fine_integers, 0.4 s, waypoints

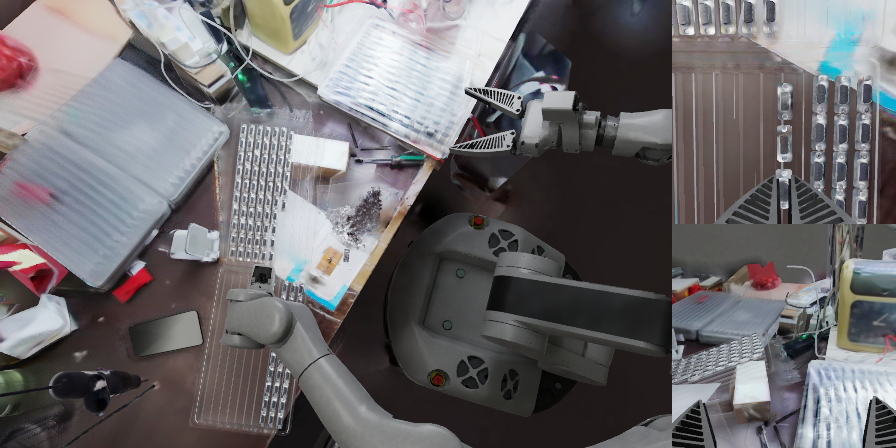R 339 -251 227, 93 1 -36, 0 -100 -4, 118. L 611 220 41, 6 -2 -100, -98 -19 -6, 7. Camera 448 220 1153, 7 -21 -97, -96 -29 0
33902,-25112,22726,-25669,308,-17580,11835,61069,22039,4070,-23971,19884,-901,651

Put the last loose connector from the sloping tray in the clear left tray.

33902,-25112,22726,-25669,308,-17580,11834,61026,22153,2895,-23880,19967,-907,0
